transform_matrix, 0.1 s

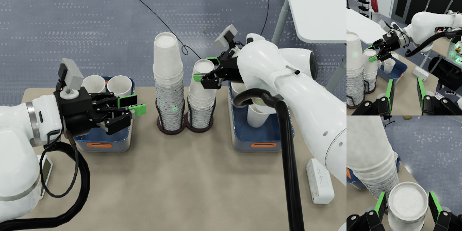R 679 -83 280, 46 73 -51, 84 -54 -1, 76. L 426 85 455, 41 -88 -26, -82 -48 33, 44. Camera 0 -4 1058, 55 1 -83, 0 -100 -2
right matrix: 0.281 0.841 0.463 0.679 0.422 -0.541 0.727 -0.083 0.862 -0.009 -0.507 0.280; gripper: 0.076
left matrix: 0.408 -0.815 0.411 0.426 -0.075 -0.478 -0.875 0.085 0.910 0.327 -0.256 0.455; gripper: 0.044

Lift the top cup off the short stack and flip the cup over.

right matrix: 0.277 0.835 0.475 0.680 0.419 -0.550 0.723 -0.082 0.865 -0.001 -0.502 0.271; gripper: 0.068
left matrix: 0.408 -0.815 0.411 0.426 -0.075 -0.478 -0.875 0.085 0.910 0.326 -0.257 0.455
